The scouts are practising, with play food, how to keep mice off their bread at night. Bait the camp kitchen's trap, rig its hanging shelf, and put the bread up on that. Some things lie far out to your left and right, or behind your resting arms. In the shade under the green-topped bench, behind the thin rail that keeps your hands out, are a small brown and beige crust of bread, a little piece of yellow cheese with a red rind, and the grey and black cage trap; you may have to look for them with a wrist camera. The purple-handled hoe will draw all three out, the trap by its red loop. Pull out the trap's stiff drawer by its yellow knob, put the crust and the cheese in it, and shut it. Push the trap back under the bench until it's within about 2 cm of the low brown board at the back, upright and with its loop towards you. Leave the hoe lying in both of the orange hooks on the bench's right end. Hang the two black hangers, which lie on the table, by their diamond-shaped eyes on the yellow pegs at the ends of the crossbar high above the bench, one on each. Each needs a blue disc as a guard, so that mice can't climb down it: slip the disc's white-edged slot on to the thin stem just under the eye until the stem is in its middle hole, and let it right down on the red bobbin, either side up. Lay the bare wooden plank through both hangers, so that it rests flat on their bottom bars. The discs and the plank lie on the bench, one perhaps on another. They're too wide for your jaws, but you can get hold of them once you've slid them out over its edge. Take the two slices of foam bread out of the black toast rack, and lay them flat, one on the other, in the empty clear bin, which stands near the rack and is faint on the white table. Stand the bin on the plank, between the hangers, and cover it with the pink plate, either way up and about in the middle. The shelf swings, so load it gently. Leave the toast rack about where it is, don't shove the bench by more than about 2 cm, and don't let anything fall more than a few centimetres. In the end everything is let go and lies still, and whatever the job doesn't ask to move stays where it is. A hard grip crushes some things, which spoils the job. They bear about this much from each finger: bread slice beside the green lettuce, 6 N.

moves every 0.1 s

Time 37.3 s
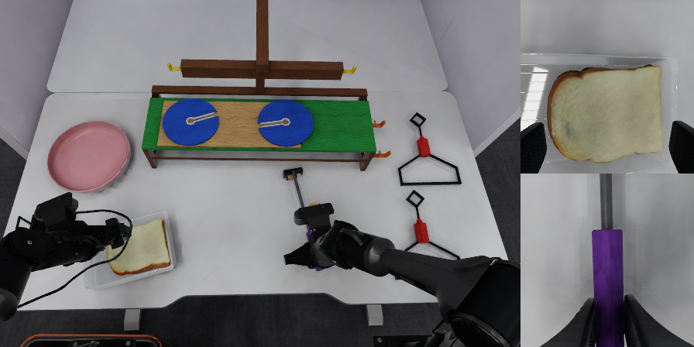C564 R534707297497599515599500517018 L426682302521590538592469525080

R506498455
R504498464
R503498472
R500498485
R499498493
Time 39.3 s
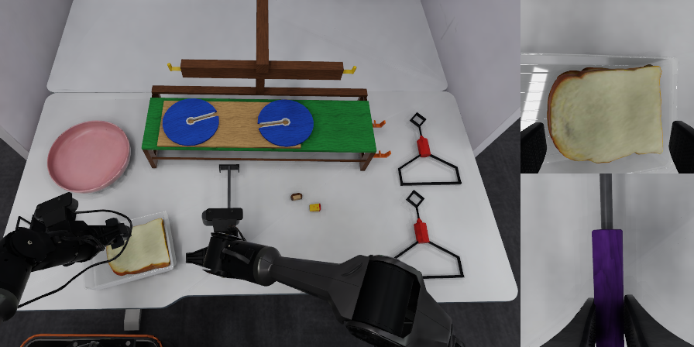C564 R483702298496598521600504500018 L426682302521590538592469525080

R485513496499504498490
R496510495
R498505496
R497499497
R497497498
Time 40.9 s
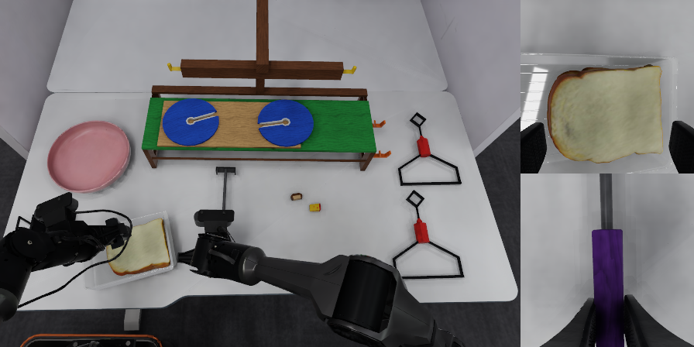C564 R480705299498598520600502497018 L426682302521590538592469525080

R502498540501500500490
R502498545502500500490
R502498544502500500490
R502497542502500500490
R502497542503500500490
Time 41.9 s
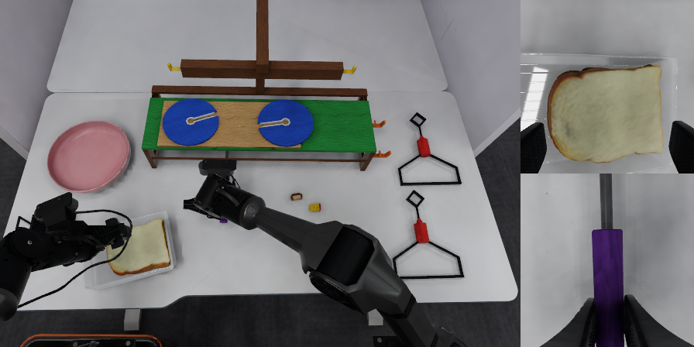C564 R481704328499597525600502497018 L426682302521590538592469525080

R501499508
R500500503
R500500501
R500501502495500501490
R501503503491500501490
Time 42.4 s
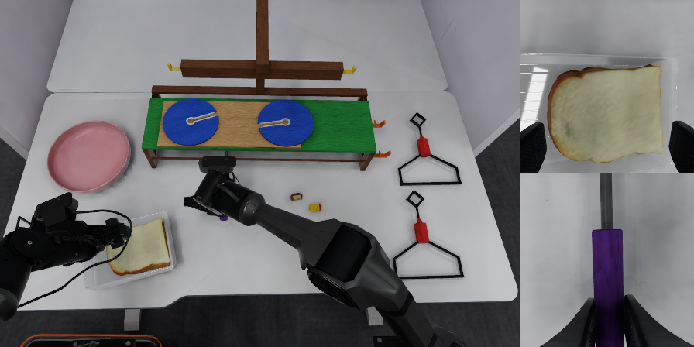C564 R481705329499597523600502497018 L426682302521590538592469525080

R501503502492500500490
R502502501495500500490
hold
hold
R500499493
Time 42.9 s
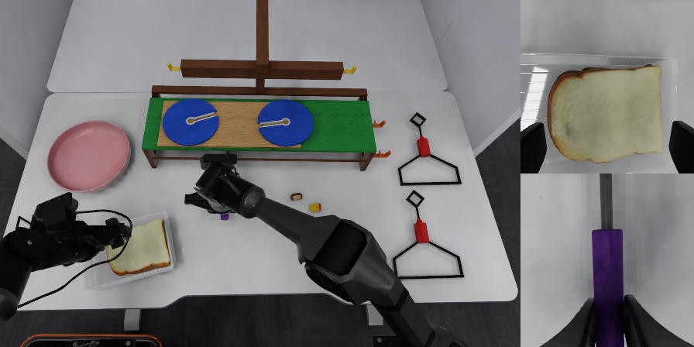C564 R481706329499598517600501497018 L426682302521590538592469525080

R500500486
R500500477
R497498472
R495497463
R495497457
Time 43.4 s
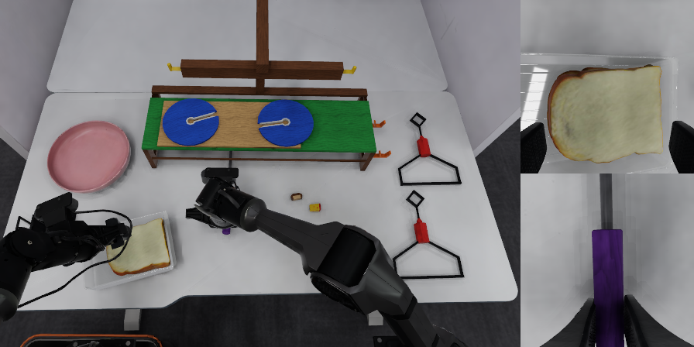C564 R482707319501599515600500497018 L426682302521590538592469525080

R495497453
R495497452501501503490
R496498452
R496498452
R497498452
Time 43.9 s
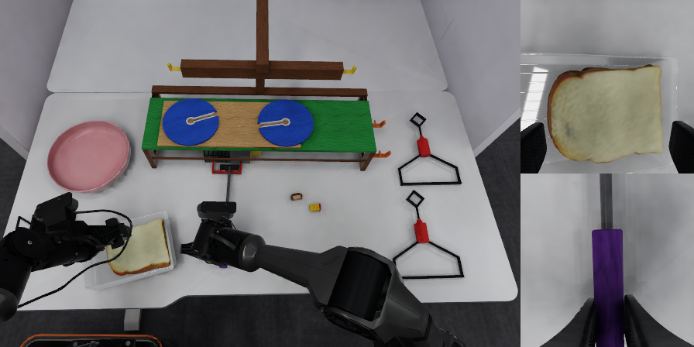C564 R481706299501599515600500496018 L426682302521590538592469525080

R497498452
R497498452
R497498452
R498498451500501502490
R498498451
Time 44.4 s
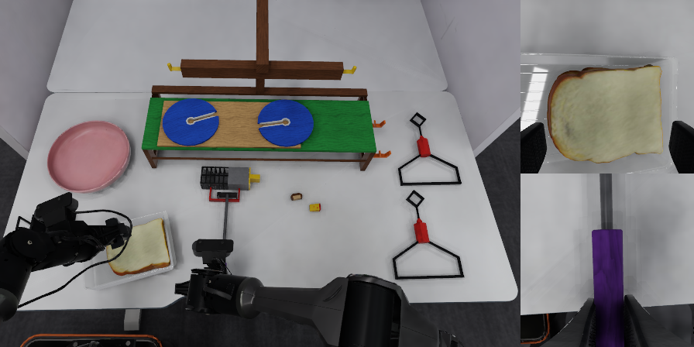C564 R480706281501599516600500496018 L426682302521590538592469525080

R499499451
R499499451
R500499459
R500498467
R500498481
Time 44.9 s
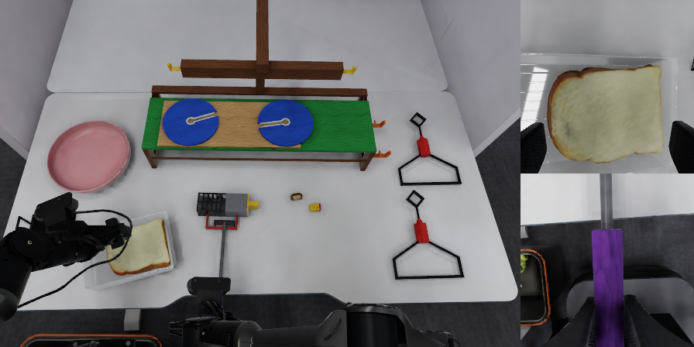C564 R479706263500599516600501496018 L426682302521590538592469525080

R500498491
R501497502
R501496510
R501496509
R501497508
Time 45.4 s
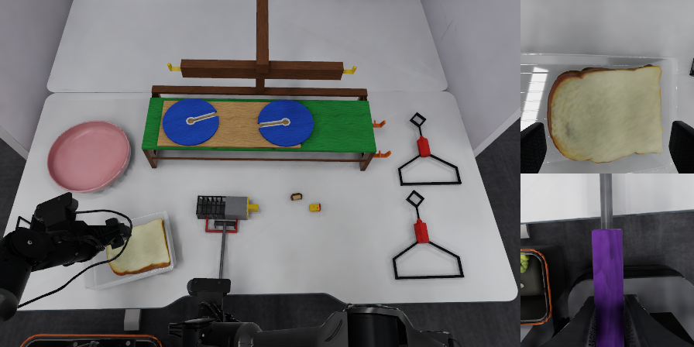C564 R479706263499599516600501495018 L426682302521590538592469525080

R501491504502500500490
R501486502504500500490
R501483502505500500490
R500482501505500501490
R500487500503500501490
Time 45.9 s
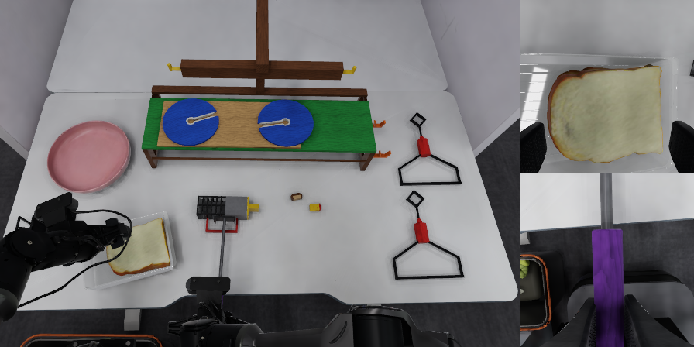C564 R479702264500598520600501495018 L426682302521590538592469525080

R500491500
R500494500
R500495500
R500495500
R500495500
R500496500
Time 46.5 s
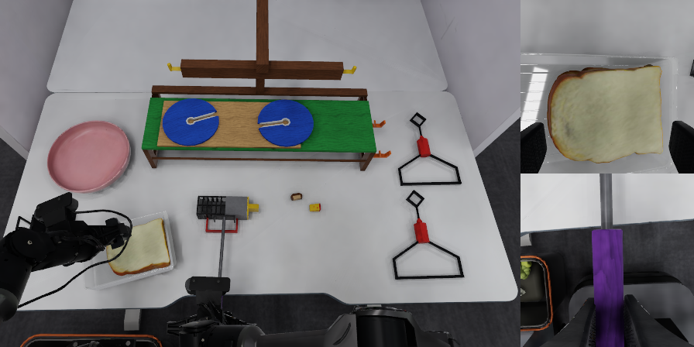C564 R479701264500598521600502495018 L426682302521590538592469525080

R500498500
hold
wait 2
R505498503505497507490 L506502505501508501492
R510496506509493513490 L513504510502517502492
R522491524511491516490 L523508519503531503500
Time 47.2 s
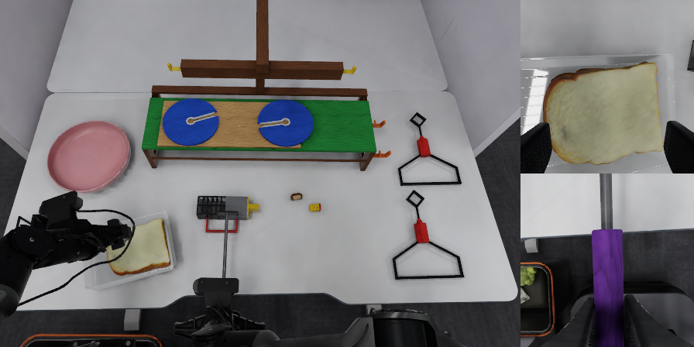C564 R483699265493596527600508499018 L428683303523590536594470515073

R528487540510490516490 L530510525505540504500
R536482555509492510490 L534512528507545504500
R542479564509494506490 L535513529508546504500
R546476564509495501490 L536514528509546503500
R548475562508495498490 L536515527509546503500
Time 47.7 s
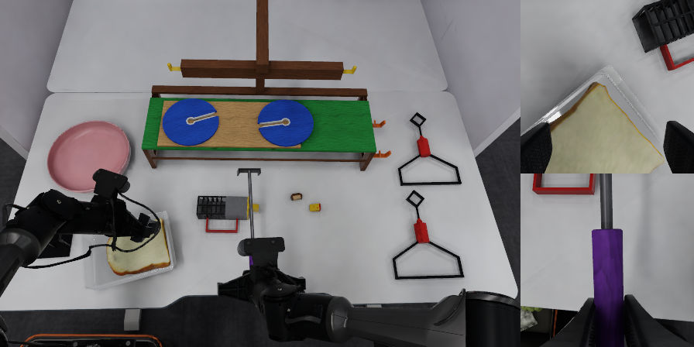C564 R498691285481591538598518507018 L440687312537589526588475460073

R550475559506497496490 L537515525510547502500
R553475557504498494490 L538516524510547501500
R559481553500501494490 L539516522511547500500
R564486549496504494490 L539517521511547499500
R567493547493507497490 L538517519512546499500
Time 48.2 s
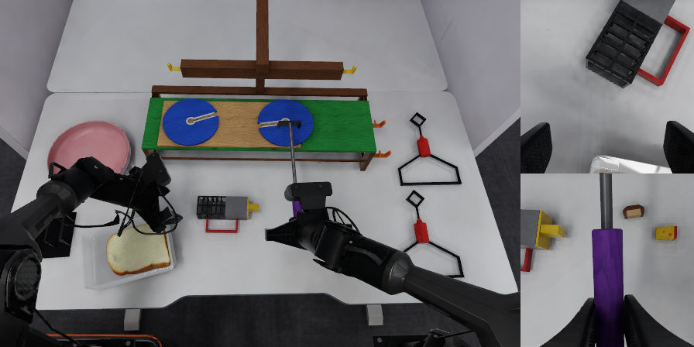C564 R524680310488590541599510506018 L455694324549587511540489409073

R567496547492509500490 L537517518512545498500
R566498547494510503490 L531514513510537498500
R566498547496511504490 L525511509508529498500
R566500547498511503490 L516507502503517498500
R567503547499510501490 L510504498500509498500
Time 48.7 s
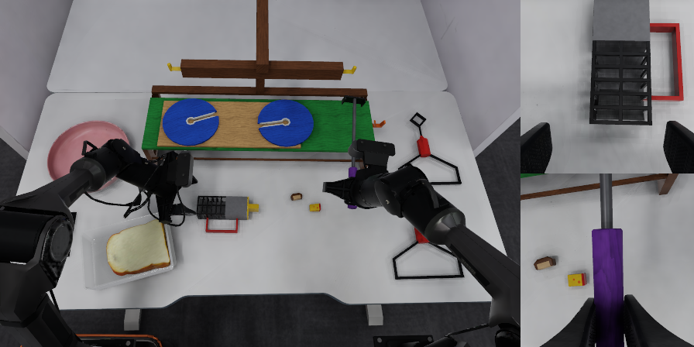C564 R551679326492593536599512490018 L464698330552585502500502400073

R568511545498506497490 L506503496498504499500
R568516544496503495490 L504503496498502499500
R556529538492495493490 L504503495
R545539532488488493490 L504503495
R526540520490488495490 L503502496
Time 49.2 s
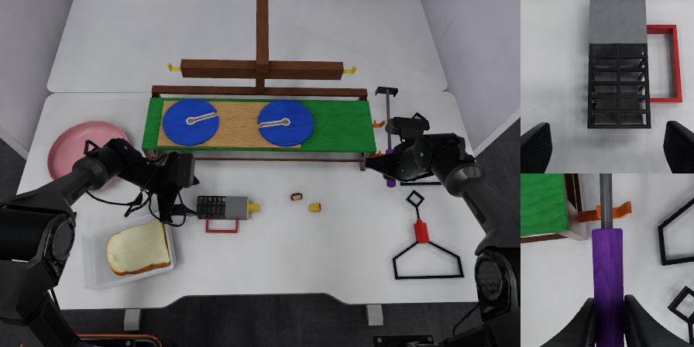C564 R577686342500596528599503489018 L464698330553585500498501400073

R512535511493491498490 L502501497
R504521505497496500490 L501501498
R501510506 L501500500
R501507507
R501510508503501502490
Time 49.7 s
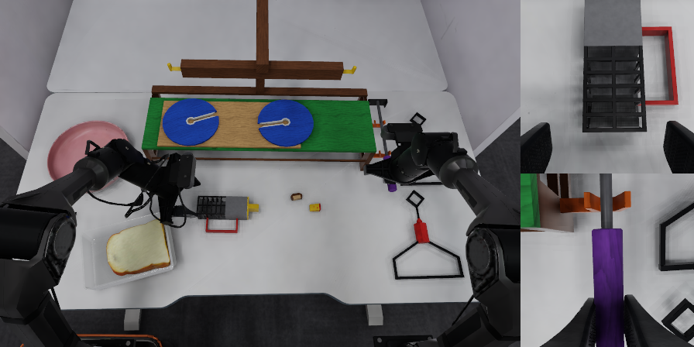C564 R580695343501598520600500497018 L465699329553585499497500400073

R501513508503501502490
R501515506
R501513504
R501510503
R501507503501501501519
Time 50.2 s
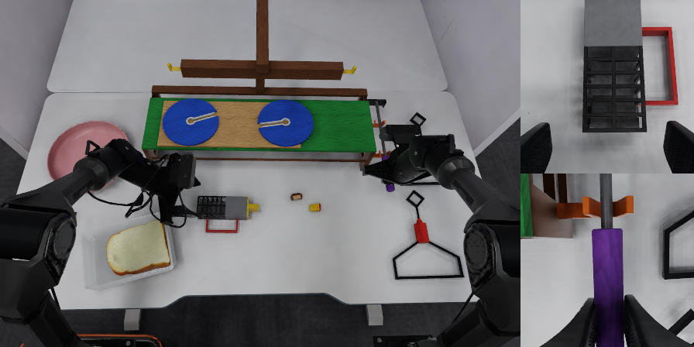C564 R580698344500598522600500497019 L465699329553585499497500400073

R501506503501501501519
R501506503501501501515
R501505501
R500504500
R500502499
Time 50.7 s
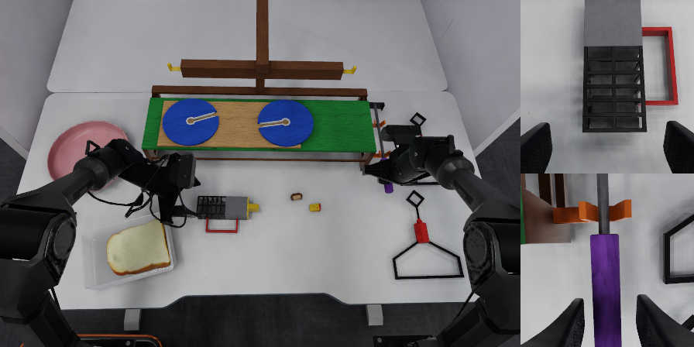C564 R580699344500597523600501496035 L465699329553585499497500400073

hold
R500491497
R500481495
R490472490499495500500
R479464487499489500500
R456475487499476501500
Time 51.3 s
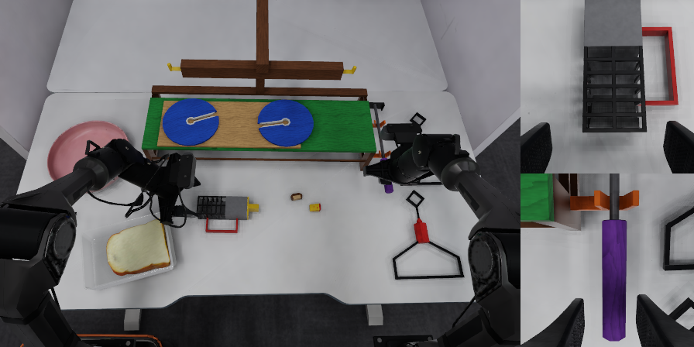C564 R579694342499598521600501500035 L465699329553585499497500400073

R436488487498465501500
R424500486498458501500
R420504485498456501500
R421507484499456501495
R421508484500456501495
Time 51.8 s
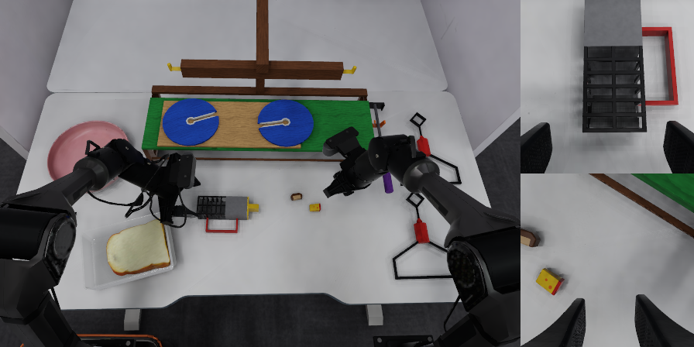C564 R548694337485598515583504556032 L465699329553585499497500400073

R422507484501456501500
R422506484501456501500
R422506483502456501500
R423507481502457502500
R431506481502461502500
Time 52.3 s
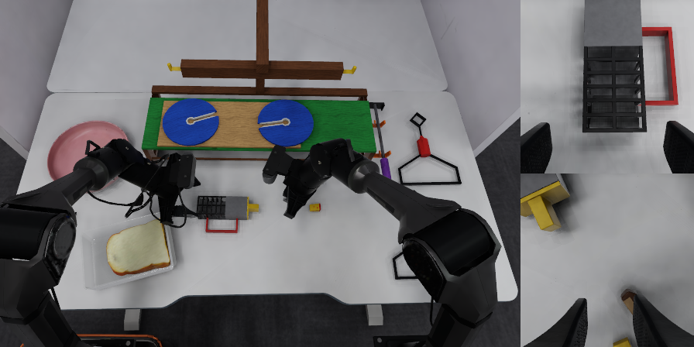C564 R520698333477597508541502591031 L465699329553585499497500400073

R439505483502465502500
R455502487502474502500
R468500489501481501500
R482498492500490500500
R490497495499495500500
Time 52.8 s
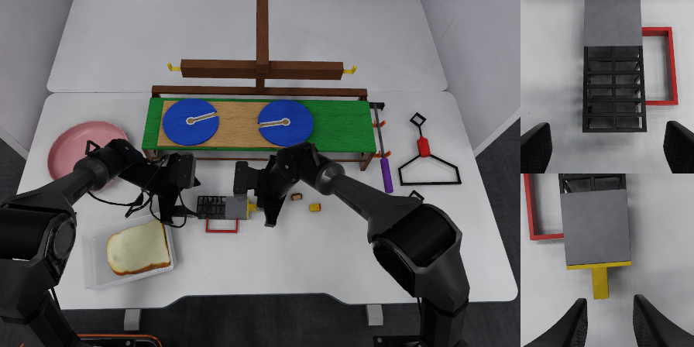C564 R502700329473596502508500600031 L465699329553585499497500400073

R495496496
R497496497
R497496496
R497496496
R497497497
